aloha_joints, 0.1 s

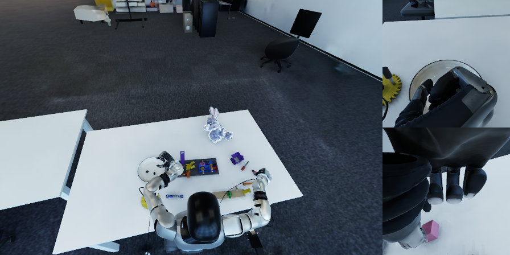R joints -18 -67 11 18 9 49 9, 321 -416 38, 50 29 -82, -47 88 2, 29, tips 6 -76 135, 5 -117 133, 13 -77 86, 27 -80 86, 39 -82 70. L joints -68 40 -80 14 86 20 -84, 378 225 117, -10 90 -41, 99 10 -2, 43, tips 6 65 137, 2 121 135, 10 78 86, 25 81 82, 38 84 71. Camera -129 50 1011, 66 -4 -75, -4 -100 2
[-1.179, 0.697, -1.388, 0.244, 1.494, 0.354, -1.472, 0.52, 0.006, 0.065, 0.137, 0.002, 0.121, 0.135, 0.010, 0.078, 0.086, 0.025, 0.081, 0.082, 0.038, 0.084, 0.071, -0.321, -1.177, 0.185, 0.312, 0.154, 0.853, 0.151, 0.33, 0.006, -0.076, 0.135, 0.005, -0.117, 0.133, 0.013, -0.077, 0.086, 0.027, -0.080, 0.086, 0.039, -0.082, 0.070]

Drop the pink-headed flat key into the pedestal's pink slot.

[-1.179, 0.697, -1.388, 0.244, 1.494, 0.354, -1.472, 0.55, 0.006, 0.066, 0.136, 0.002, 0.121, 0.135, 0.010, 0.078, 0.085, 0.025, 0.081, 0.082, 0.038, 0.084, 0.071, -0.328, -1.169, 0.209, 0.348, 0.130, 0.846, 0.136, 0.38, 0.006, -0.076, 0.135, 0.006, -0.117, 0.133, 0.013, -0.077, 0.086, 0.028, -0.080, 0.086, 0.039, -0.082, 0.070]
